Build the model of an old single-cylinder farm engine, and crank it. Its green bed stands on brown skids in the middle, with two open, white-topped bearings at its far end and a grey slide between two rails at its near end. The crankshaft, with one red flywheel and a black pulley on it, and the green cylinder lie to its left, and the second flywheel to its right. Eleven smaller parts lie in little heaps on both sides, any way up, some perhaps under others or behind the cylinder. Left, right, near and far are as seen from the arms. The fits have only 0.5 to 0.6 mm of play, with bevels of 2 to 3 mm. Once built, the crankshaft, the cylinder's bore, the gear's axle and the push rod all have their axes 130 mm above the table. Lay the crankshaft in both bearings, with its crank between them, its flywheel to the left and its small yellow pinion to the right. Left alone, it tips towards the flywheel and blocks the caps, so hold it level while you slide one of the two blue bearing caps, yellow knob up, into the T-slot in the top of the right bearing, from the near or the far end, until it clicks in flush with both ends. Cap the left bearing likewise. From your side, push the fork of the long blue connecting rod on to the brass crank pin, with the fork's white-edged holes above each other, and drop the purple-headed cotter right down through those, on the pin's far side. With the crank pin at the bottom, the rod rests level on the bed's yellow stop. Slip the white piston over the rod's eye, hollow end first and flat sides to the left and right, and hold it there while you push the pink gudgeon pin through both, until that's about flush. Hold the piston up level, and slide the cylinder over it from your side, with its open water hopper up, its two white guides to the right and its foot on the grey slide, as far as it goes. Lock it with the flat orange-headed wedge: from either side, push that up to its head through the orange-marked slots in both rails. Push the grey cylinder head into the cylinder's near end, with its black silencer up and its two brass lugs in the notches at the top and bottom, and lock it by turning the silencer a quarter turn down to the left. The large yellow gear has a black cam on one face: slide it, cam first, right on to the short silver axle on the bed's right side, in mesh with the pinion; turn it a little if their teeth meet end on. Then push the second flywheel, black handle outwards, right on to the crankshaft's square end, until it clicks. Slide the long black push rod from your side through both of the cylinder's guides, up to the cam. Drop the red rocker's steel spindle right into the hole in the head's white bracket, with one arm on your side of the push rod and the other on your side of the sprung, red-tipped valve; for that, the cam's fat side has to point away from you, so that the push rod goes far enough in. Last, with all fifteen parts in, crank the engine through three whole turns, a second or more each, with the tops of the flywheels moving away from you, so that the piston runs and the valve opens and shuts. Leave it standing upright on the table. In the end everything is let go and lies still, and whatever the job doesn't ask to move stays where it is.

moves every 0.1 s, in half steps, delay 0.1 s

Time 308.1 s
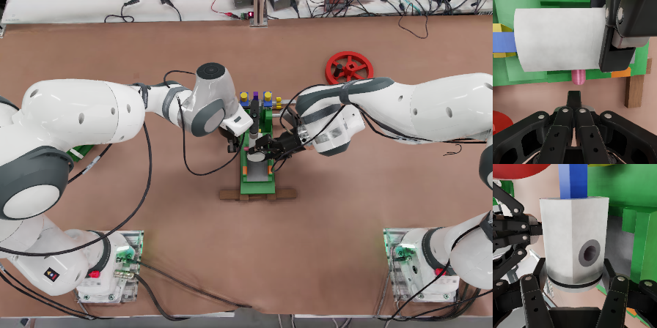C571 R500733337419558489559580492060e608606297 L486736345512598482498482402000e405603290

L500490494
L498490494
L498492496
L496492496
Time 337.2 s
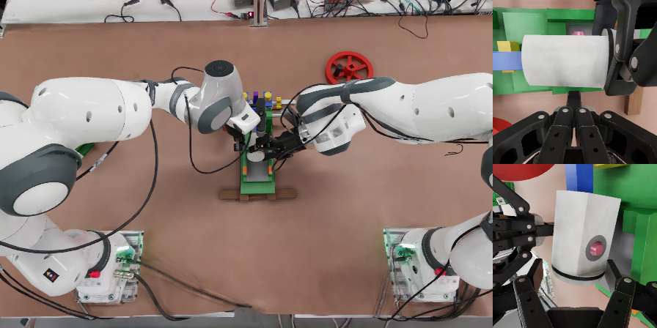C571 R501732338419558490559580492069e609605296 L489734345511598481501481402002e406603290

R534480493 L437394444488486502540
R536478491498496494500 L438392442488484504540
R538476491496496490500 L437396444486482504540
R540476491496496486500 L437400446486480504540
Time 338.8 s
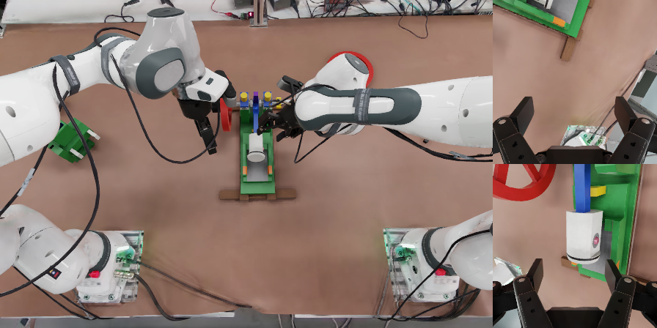C571 R510713347450586487587550496069e616599286 L466687330511592462540461417088e385592267

R471530529493492464500 L420428488476468503500
R469540529493494466500 L424438490478472503500
R463550529493492464500 L420446498478470503500
R463558527493492462500 L416450502476470503500
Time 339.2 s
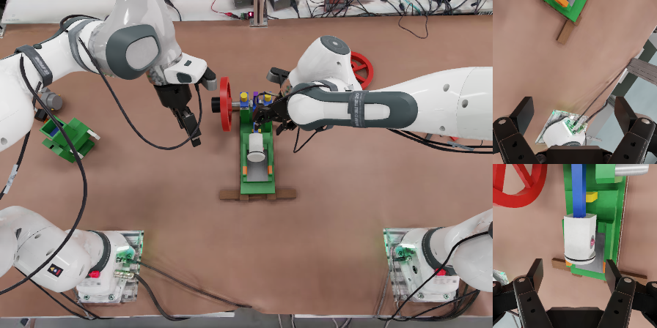C571 R508712350465593485594535497069e613601289 L456680331513589455553456428088e381592265

R463560523495492464500 L420456502478470501500
R463564521495492464500 L416464506478470501500
R467568519495492464500 L414470510478468501500
R469568519495492462500 L416472510478470503500
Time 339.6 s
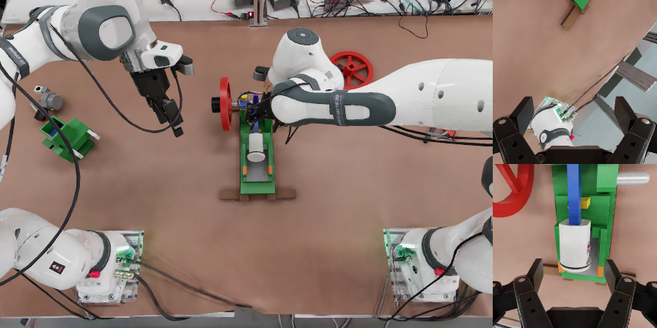C571 R506715352482597483598518499069e606606294 L443677334516585449565452441088e380592265

R474574517497494468500 L416478514476470503500
R476582513497494472500 L415484518476468503500
R480586509497494476500 L417492522476470503500
R486586506496496482500 L417500528476470503500
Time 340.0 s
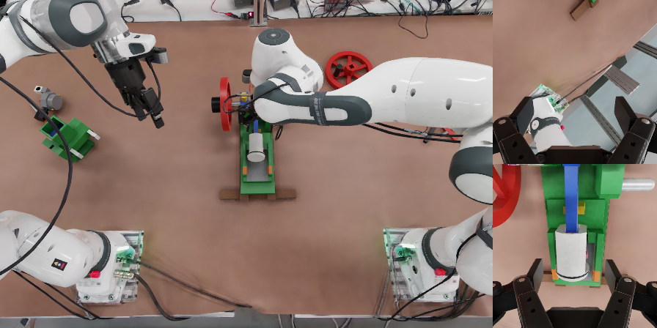C571 R504720353494598482600506501069e599611298 L430676338522581445575450456088e378592267

R488582506498496486500 L417506532474470505500
R492574504498496490500 L423506530474472505500
R494560504500496492500 L421510532474472505500
R494550504500496494500 L419512532474472505500
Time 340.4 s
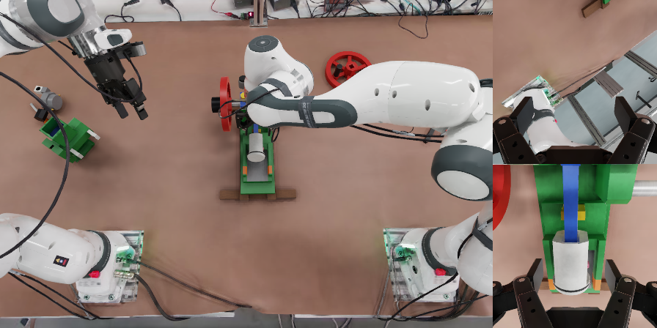C571 R503726353497598481600503501069e596615300 L418678343529576441582449474088e378592272

R494542504500496494500 L421510530476474505500
R492540504500496494500 L417512530476474505500
R492540504500496494500 L415512532476474505500
R494542504500496494500 L417512530476474505500
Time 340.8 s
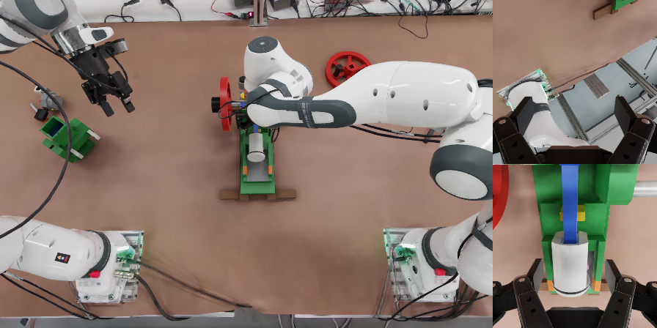C571 R503726353497598481600503501069e595615300 L407682348535571439586450491088e377594279

R494542504500496494500 L415514530476472505500
R494542504500496494500 L413516530474470507500
R494542504500496494500 L423512526476474505500
R494542502500496494500 L421512526476472503500
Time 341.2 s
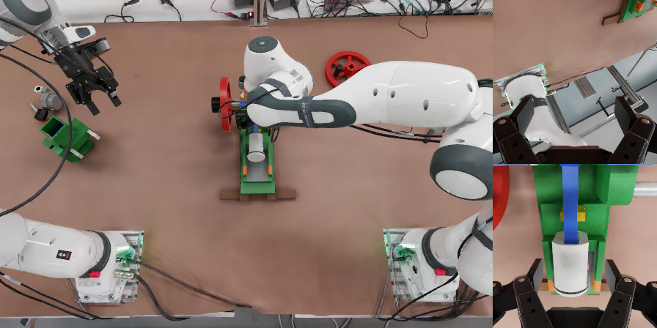C571 R503726353498598481600502501069e595616300 L393687354541567438589455511088e376597289

R494540502500496494500 L421512526476472503500
R494532502 L425512524476472503500
R496522502 L423512526474468503500
R498516502 L423514528474466503500
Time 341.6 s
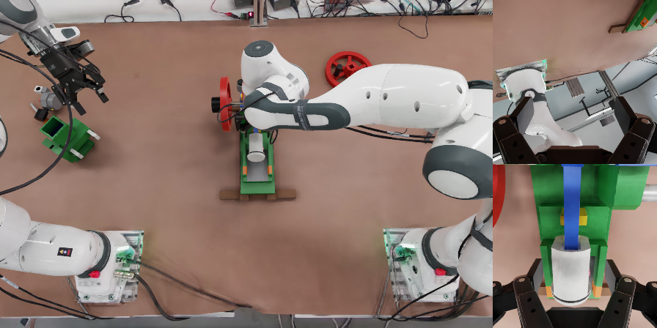C571 R502729353499598481600501502069e593617301 L383691357546563437589462526088e374600296

R498514502 L439508524478470499500
R500514502 L437508524478470499500
R500514500 L433508524476468499500
R500516500 L437506522478470499500
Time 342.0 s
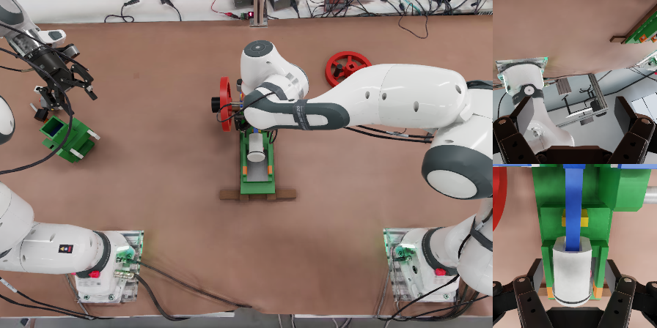C571 R502729353499598481600501502069e593617301 L372695361552559439585469542088e371604304

R500516500 L427508524478468497500
R500516500 L423510524478466499500
R500516500 L425508522480468499500
R500516500 L419510520480470499500
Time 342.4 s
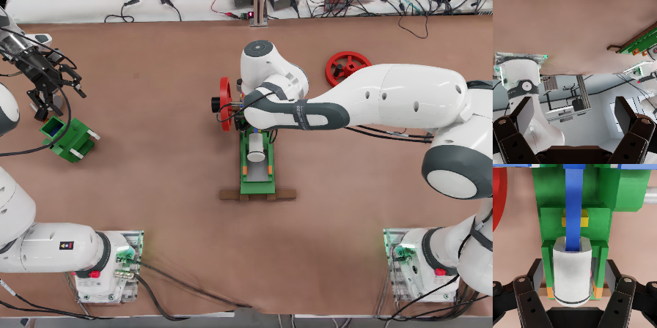C571 R502729353499598481600501502069e593618301 L361699364559556442579478558088e367610311

R500514498 L417510518482470498500
R500510498 L413510520482470498500
R500504500 L436504514486476496500
L432504510486478496500
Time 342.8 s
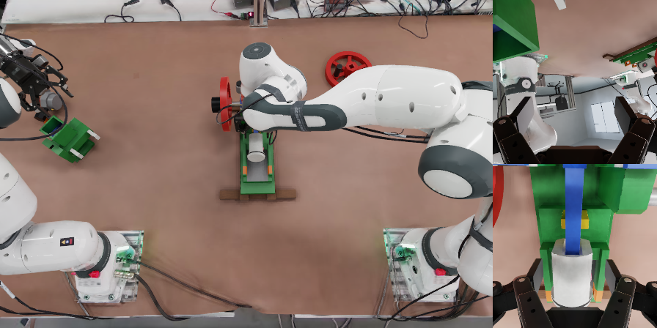C571 R502731353500598481600500503069e592618301 L348703366565553446570486570088e360617317

L428504508486478498500
L418504508486476498500
L410508500486474498500
L410508494488476498500
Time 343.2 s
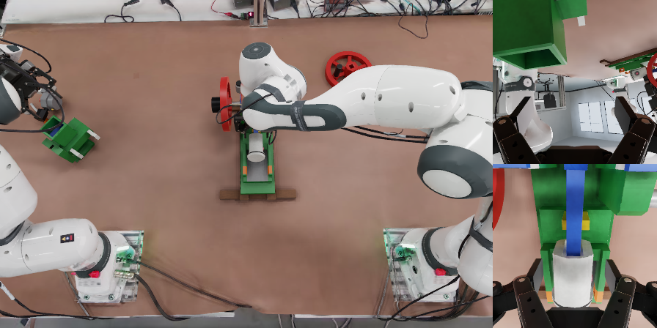C571 R502731354500598481600500503069e592619301 L338706367568552448564492576088e355622320

L420508490488478496500
L442502492492484494500
L468506491494488494500
L488510490496490494500
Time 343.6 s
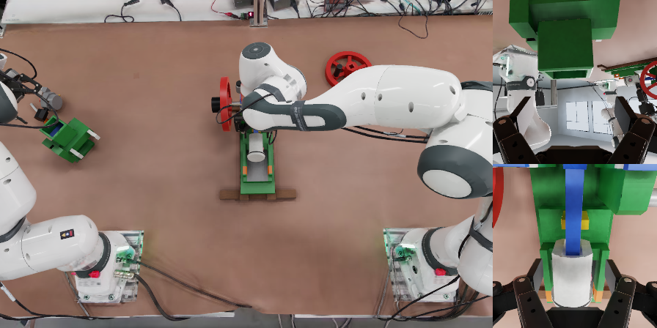C571 R502731353501598481600500503069e592619302 L327710365571550451558497582088e349628322

L500512486496492494500
L504510486498492494500
L506510486500492494500
L508508486500492494500
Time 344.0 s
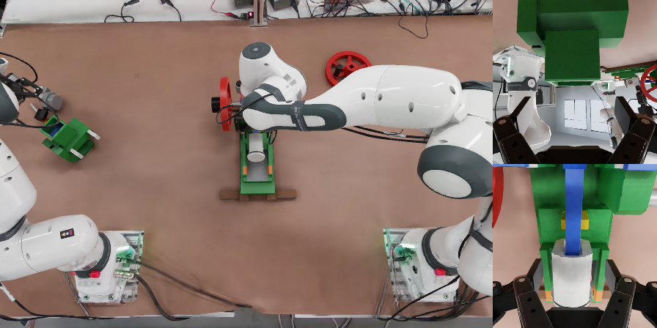C571 R502731353501598481600500503069e592619302 L327713364572549451557499582088e348630323

L512506486502492494500
L514506484502492494500
L518506484502492494500
L516502486502492494500
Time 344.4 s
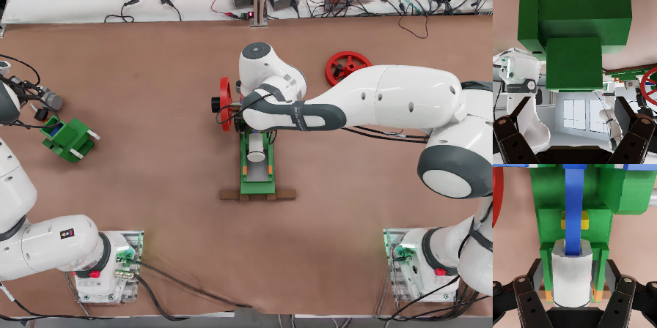C571 R502731353501598481600500503069e592619302 L327716363572549451557500582088e348630323

L514496488502494494500
L512490488504494494500
L510488490504494494500
L508488490504492494500
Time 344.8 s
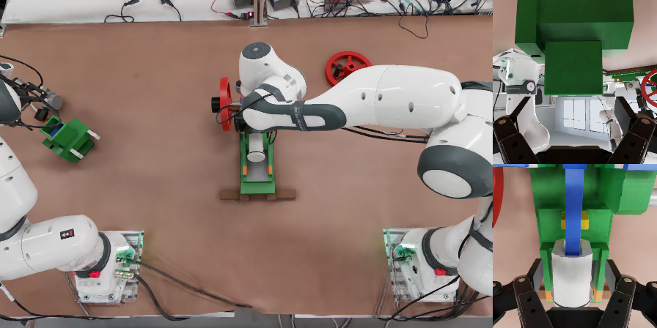C571 R502731353501598481600500503069e592619301 L328717363572549450557500582088e349630324

L508488488504492494500
L508486488504492494500
L508486488504492492500
L510486488504492492500
L510486488504492492500
L510486490504494492500
L508484490504494492500
L508484490504494492500
L508484490504494492500
R500506502504502500500 L508484490504494492500
R500512504508502502500 L508484490504494492500
R498518504506502502500 L508484488504494494500
R498524500 L508486488502496494500
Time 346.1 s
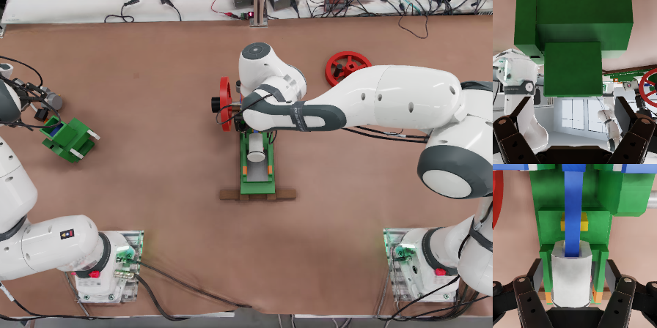C571 R502732354501598483600500502069e592619301 L328717362573548452555499583088e348630323

R500528498 L508486492
R500530498 L508488494
R498534498 L508488496
R498536498 L508488496
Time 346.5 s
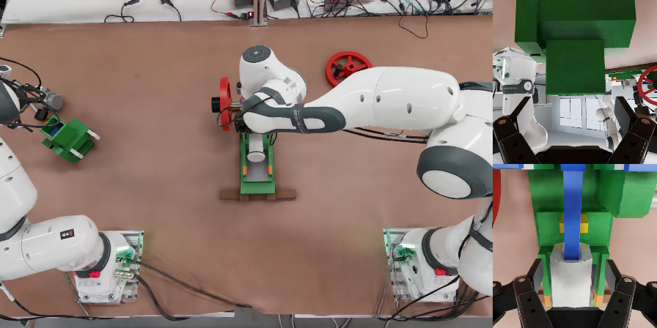C571 R502733354501598483600500502069e592619301 L328716362574548453555498584088e348629323

R496536500 L508488496
R496536500 L508490496
R496528500 L506490496
R496528500 L504494498
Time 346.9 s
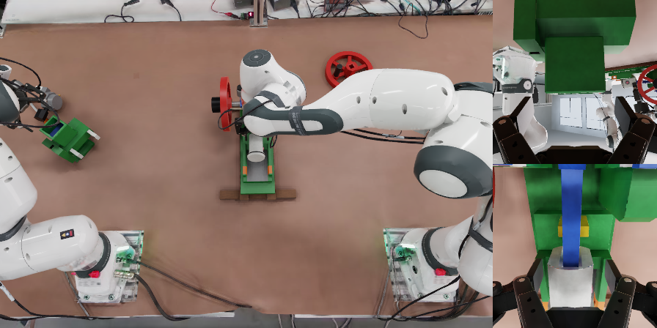C571 R502737353501598483600500502069e591620302 L329715362574548453554498584088e349629323

R498528500 L502496498
R498526500
R498522500
R498518500
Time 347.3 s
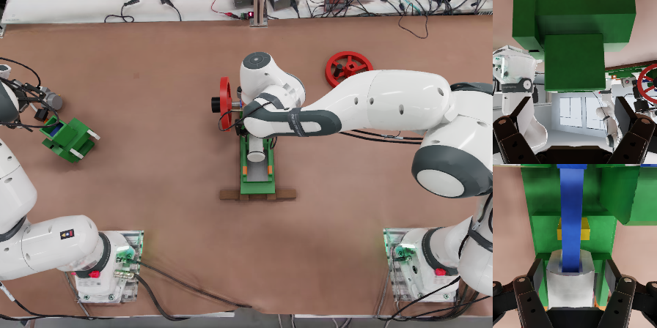C571 R503739353501598483600500502069e591620302 L329715362574548453554497584088e349628323

R496514500
R496514500
R496514500
R496514500
R498514502
R498512500
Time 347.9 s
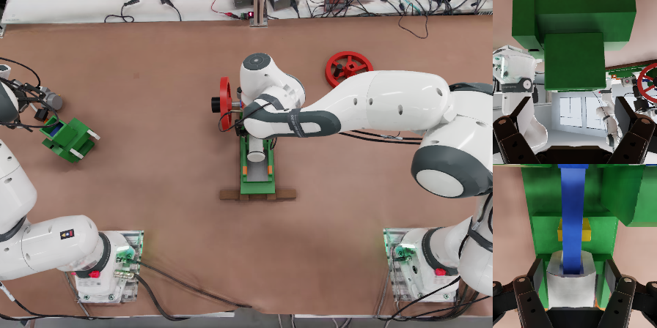C571 R502740353500599483600500502069e590621302 L329715361575547453554497584088e349628322

R500508500
R500504500
hold
hold
hold
